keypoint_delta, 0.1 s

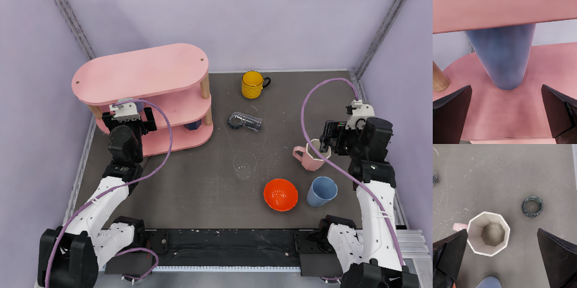R 348 755 443, -1 51 86, 100 2 0, 88. L -295 712 524, -19 1 98, 98 7 19, 88. Camera 960, -3 87 49, 100 4 0

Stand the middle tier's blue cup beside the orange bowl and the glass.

R500500500496500500505500500 L498491505501468502492482496
